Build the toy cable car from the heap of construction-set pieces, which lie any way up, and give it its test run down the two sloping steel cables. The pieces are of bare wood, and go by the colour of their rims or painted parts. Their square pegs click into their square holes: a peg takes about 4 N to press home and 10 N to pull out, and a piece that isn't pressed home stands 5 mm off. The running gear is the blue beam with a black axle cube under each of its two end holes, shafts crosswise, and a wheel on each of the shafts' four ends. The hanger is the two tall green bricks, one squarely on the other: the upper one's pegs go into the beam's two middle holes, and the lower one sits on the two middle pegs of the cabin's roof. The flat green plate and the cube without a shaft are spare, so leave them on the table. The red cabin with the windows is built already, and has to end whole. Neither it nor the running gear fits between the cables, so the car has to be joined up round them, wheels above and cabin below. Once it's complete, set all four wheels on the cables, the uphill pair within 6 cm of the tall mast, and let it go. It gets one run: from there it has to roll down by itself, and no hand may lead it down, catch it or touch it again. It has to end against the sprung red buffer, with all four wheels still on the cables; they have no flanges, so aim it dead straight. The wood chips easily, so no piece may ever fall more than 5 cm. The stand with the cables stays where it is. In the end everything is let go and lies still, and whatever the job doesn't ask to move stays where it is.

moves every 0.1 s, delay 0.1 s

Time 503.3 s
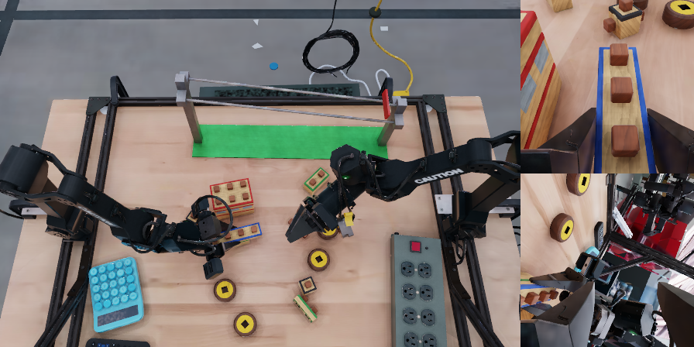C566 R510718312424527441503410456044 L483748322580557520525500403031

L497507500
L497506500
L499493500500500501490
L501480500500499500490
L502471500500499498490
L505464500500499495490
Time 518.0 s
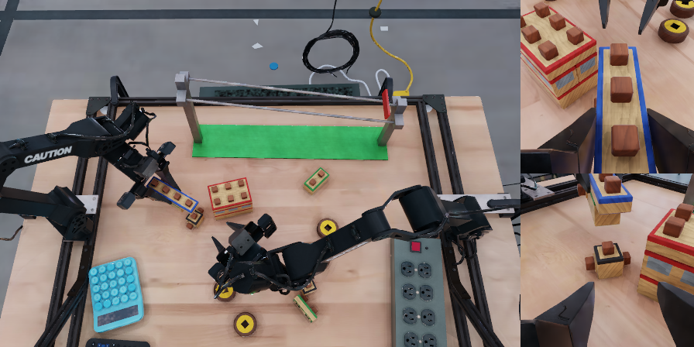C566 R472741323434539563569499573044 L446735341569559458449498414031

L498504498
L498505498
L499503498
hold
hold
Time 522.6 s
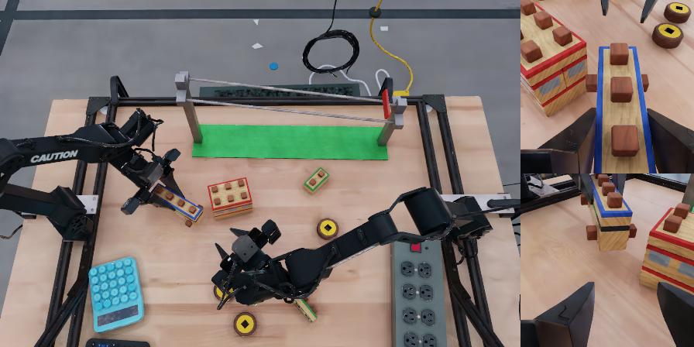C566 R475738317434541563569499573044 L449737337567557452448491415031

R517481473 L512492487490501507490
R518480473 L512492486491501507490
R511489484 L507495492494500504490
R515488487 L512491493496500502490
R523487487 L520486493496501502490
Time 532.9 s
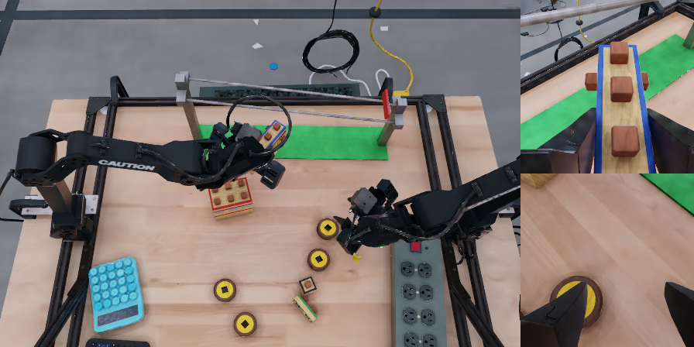C566 R543741335448573545564498577056 L498715367550558564579500438031

R496503494495500494500 L475496504
R496502495495501495500 L476499503500498500490
R495503494494502494500 L474500502500498500490
R495502494493502494500 L473501502500497500490
R498503494494501495500 L478500502
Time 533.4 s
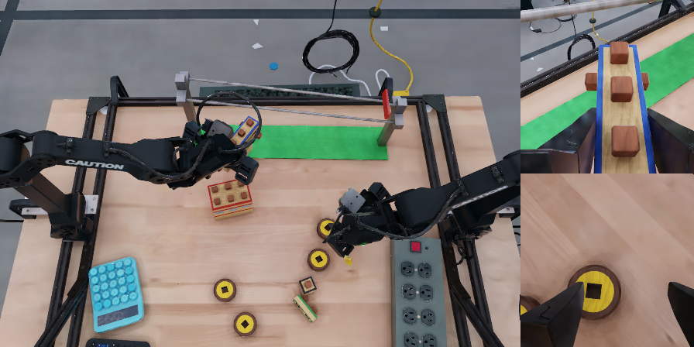C566 R541743332459584537566499575059 L482714369547557567582500443031

R498502496496501496500 L483500501
R498501498 L490500501500499500490
R497502495495502495507 L497499500
R496503493492503493507
R496503493491503492505
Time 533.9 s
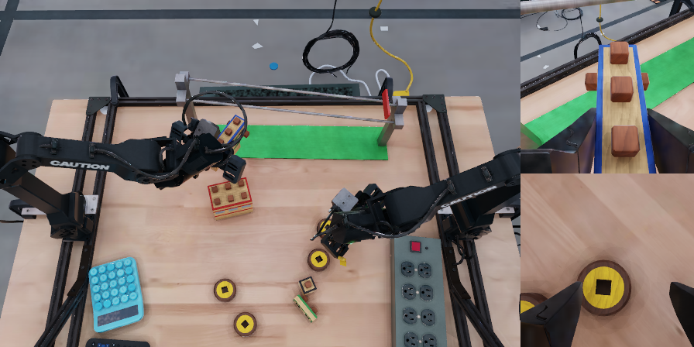C566 R540743330466588532568499574063 L478714369546557568583500444031

R498503495495502495500
R498501496496502496500
R498501496495502496500
R498501495494502495500
R498501495494502495500
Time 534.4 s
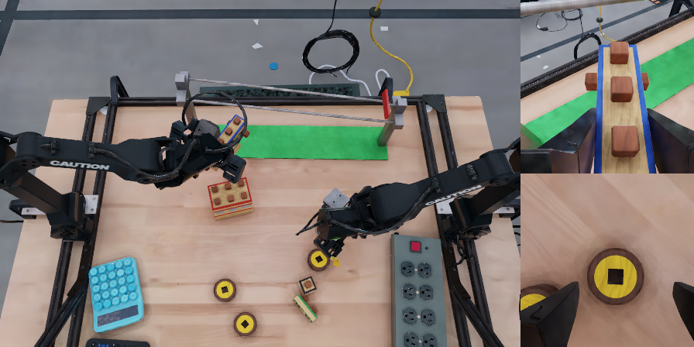C566 R539744327476594524570500571065 L478714369546557568583500444031

R498501496495503494500
R499501497496502496500
hold
hold
hold
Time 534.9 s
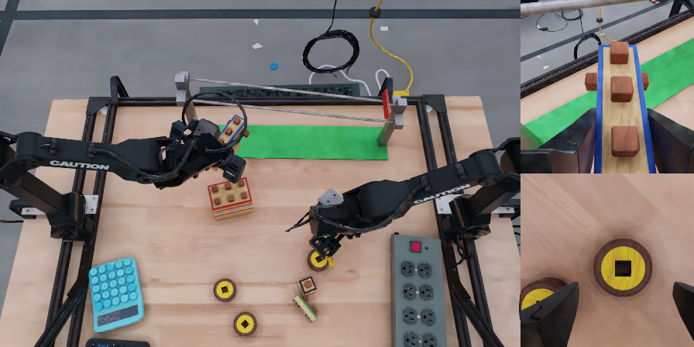C566 R539745326482597518573500569065 L478714369546557568583500444031

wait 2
R497507501
R495515503
R496519503
R497518504
R497518504
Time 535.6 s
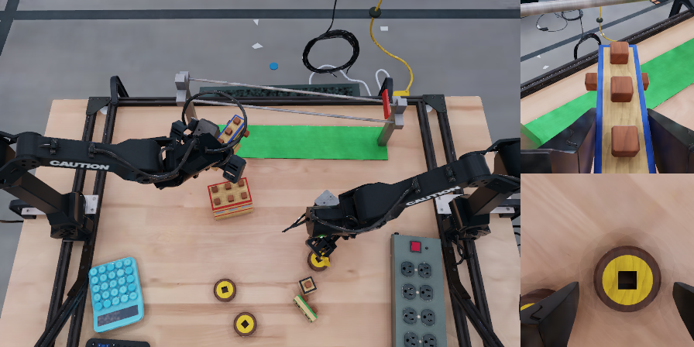C566 R537750327482597518573500569065 L478714369546557568583500444031

R496517503
R499511502500500500460
R500504500500500500460
R501501500501500500460
R500500500500500500460
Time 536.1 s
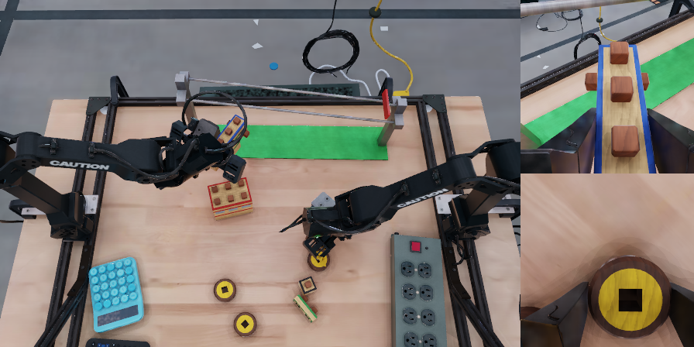C566 R536756328482597518573500569051 L478714369546557568583500444031

R501500500500500500460
R500500500500500500460
R500490500
R499480499
R500474501
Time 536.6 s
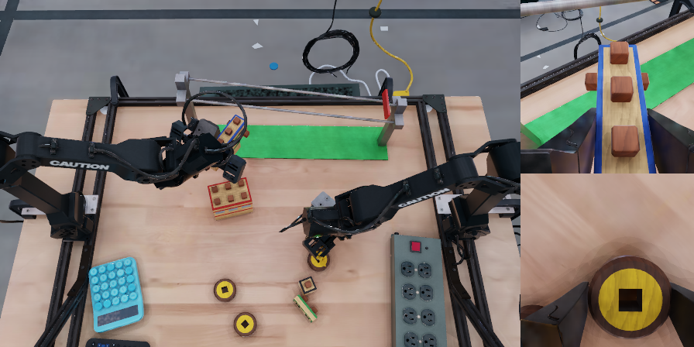C566 R536753328482597518573501569051 L478714369546557568583500444031

R502474501
R500484500
R501496500
hold
hold
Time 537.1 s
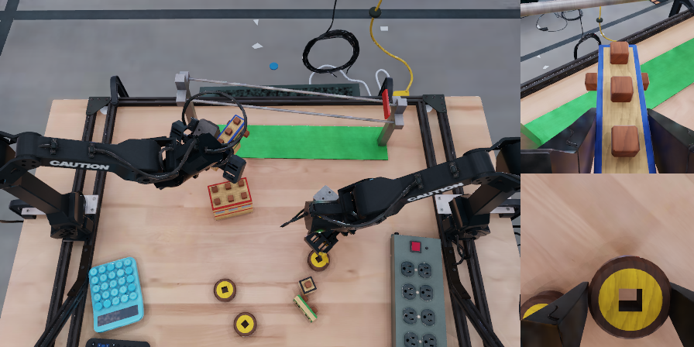C566 R536746328482597518573500569052 L478714369546557568583500444031

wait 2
R489489504504499505490 L509503497496501496490
R479479508508497509490 L518503496492502490490
R478478509508497509490 L517502497492502490490
R478480509508498510490 L518503495491503490490
R475478510510498511490 L522502494490504489490
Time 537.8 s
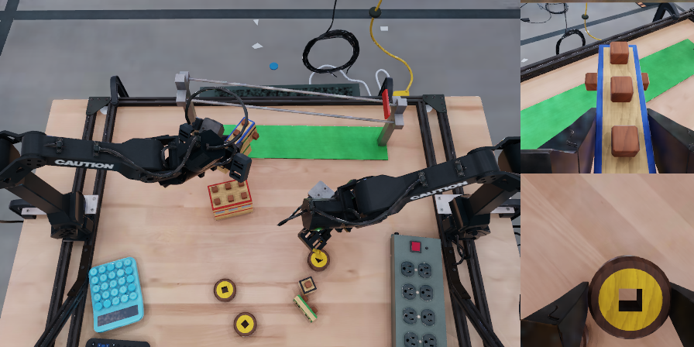C566 R529739331472592526570501571052 L483715368553558562581486443031

R481483508508498509490 L517500496493503491490
R481486508509499509490 L517502496492503491490
R477486509511499511490 L521504495491504489490
R473481511513499514490 L526507493488505486490
R474481511513500513490 L526509492488506486490
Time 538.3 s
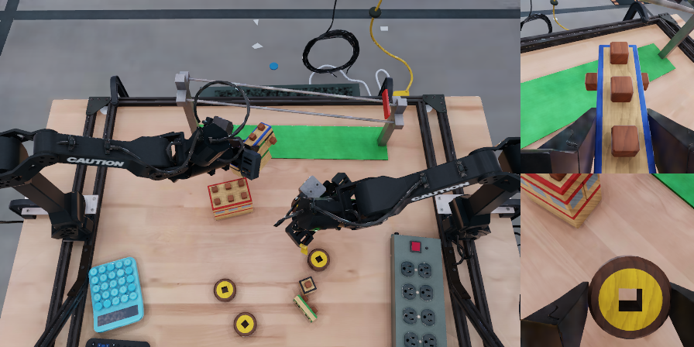C566 R518731335455580540568502573052 L494716365567555549573462443031

R478481511513501513490 L523514492488506487490
R481481510511502512490 L520514493489506488490
R488488506507501507490 L512510495493504492490
R491489505506502506490 L509507495494504493490
R492489504506502506490 L508507495494504493490
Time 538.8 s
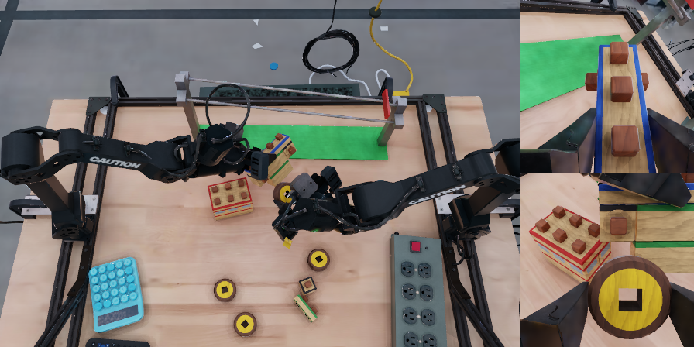C566 R508723339442562553568501573052 L503721362580548535559439447031

R492488504506502507490 L508507495494504493490
R494491504505502505490 L506507496495503495490
R497496503503501503490 L504503498498502497490
R497499503 L501502498
R496501503501500501490
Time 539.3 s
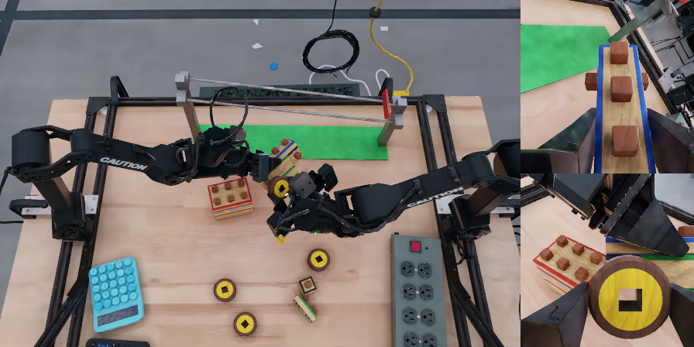C566 R505719341438552559570502571052 L506724360586543527551430449031

R496502504
R496502503501501501490
R496502503
R496501504501501501490
R496501503
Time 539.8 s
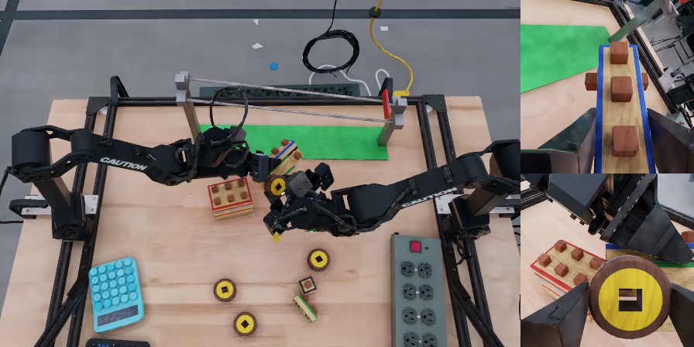C566 R503720343438550560571502571052 L506724360586543527551431449031

R498502502
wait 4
R500502501
R499502501501500500490
R498503502
R497503503
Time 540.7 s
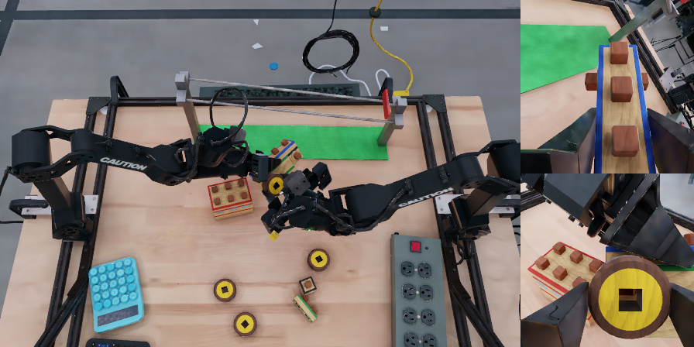C566 R502721344438549561571501571052 L506724360586543527551431449031

R497504502
R497504503
R497505503
R497505503
R498506503
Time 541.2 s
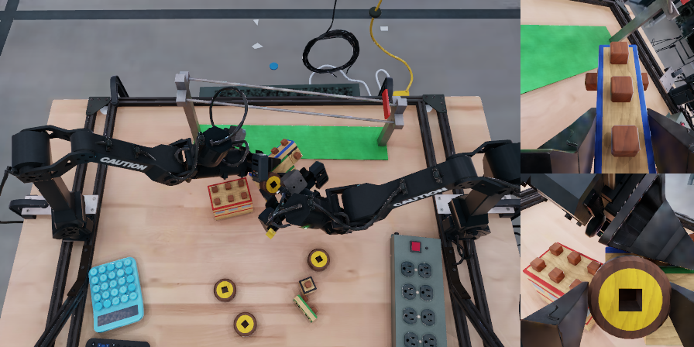C566 R501723345438549561571501570052 L506724360586543527551431449031

R498506502500499501490
R497507502
R498507503
R498507503500499500490
R498507504
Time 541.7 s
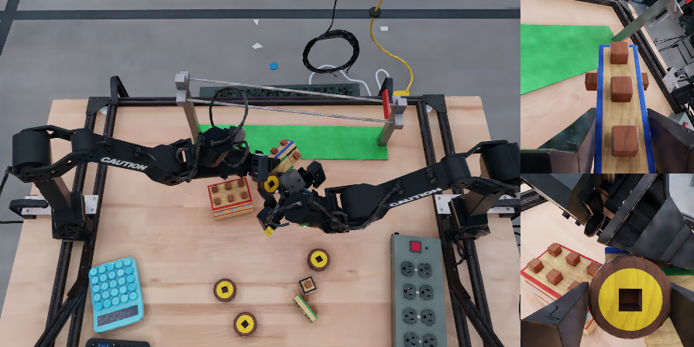C566 R500724346437548561570502571052 L505725361585544528552432449031

R499506503 L501498500
R500504502 L502496499
R501500500 L502495498
R502497498500501499490 L502496498
R502495497 L502496498
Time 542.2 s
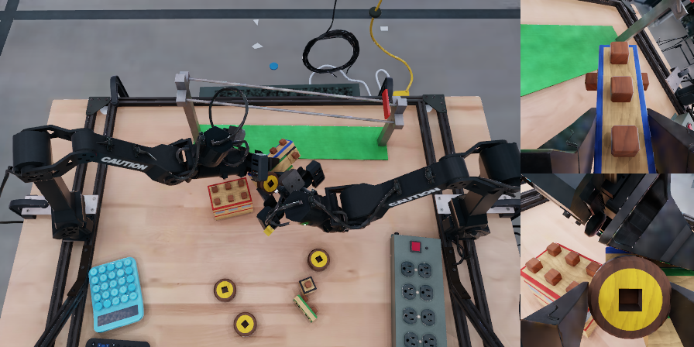C566 R499725347436547561570502572052 L505726361585545528553432449031

R503494497500501498490 L501496499
R501496499
hold
L499502501
L500502500
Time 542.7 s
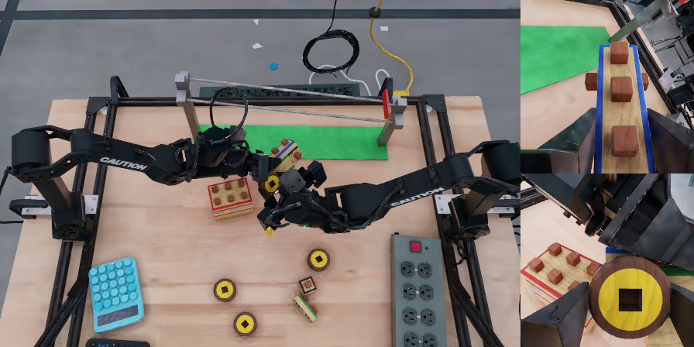C566 R500723346438549561570501571052 L506724360586543527551431449031

L499502501
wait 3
R501500499499500500514
R501500499500500500513
R500501500500500500511
hold
hold
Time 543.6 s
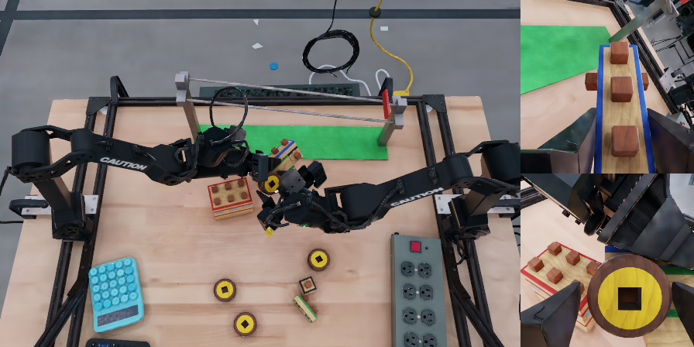C566 R500723346438549561571501571063 L506724360586543527551431449031

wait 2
R509492490
R518486480500499499500
R516487483
R514503483499493497500
R515516478498488495500
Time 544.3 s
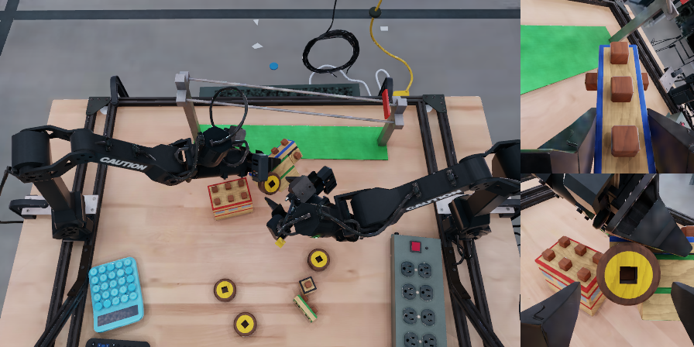C566 R505720340437550560569500572063 L506724360586543527551431449031

R511514482498490496500
R511514482498490496500
R515517480498487496500
R513516482499489496500
R514516482498489496500
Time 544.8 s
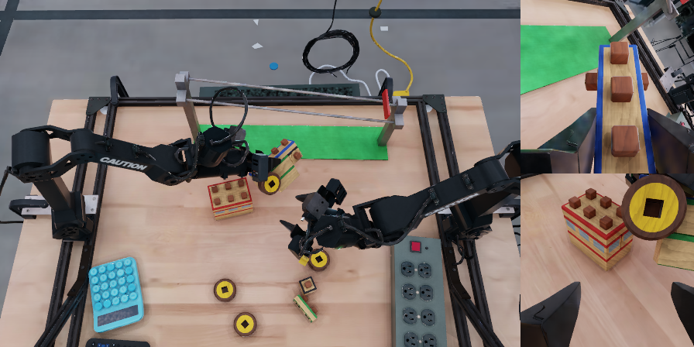C566 R512728330431557544553498585063 L506724360586543527551431449031

R517518480498487495500
R515516482498488496500
R516516483499488496500
R520518482499487496500
R518516483499489496500
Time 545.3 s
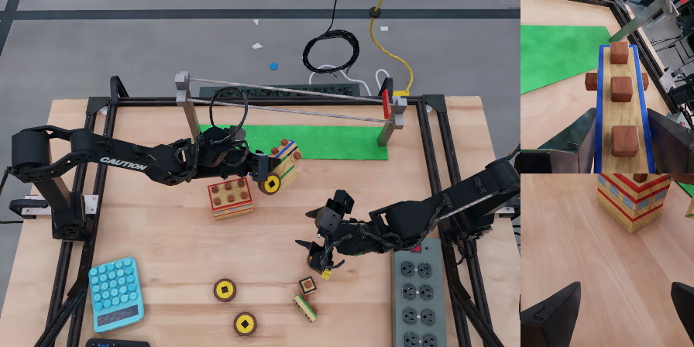C566 R520736321428563528535498594063 L506724360586543527551431449031

R518515484499489497505
R519515485499489497505
R520516485499488496500
R511509492499493498500
R509506495499495499500
